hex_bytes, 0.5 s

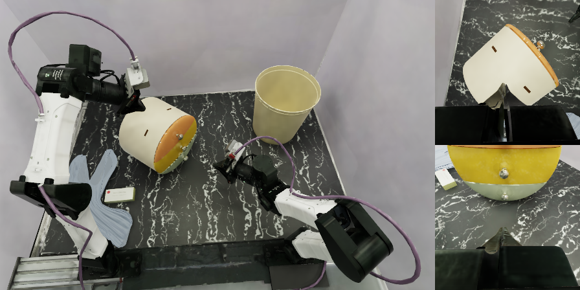R -10 731 367, -85 15 50, 51 1 86, 0. L -233 552 474, 67 65 35, 32 18 -93, 0. Camera 869, 0 85 52, 100 1 0

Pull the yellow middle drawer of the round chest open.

86D7EA9F8800800800DA96EA83F91D7E68027EFFFF
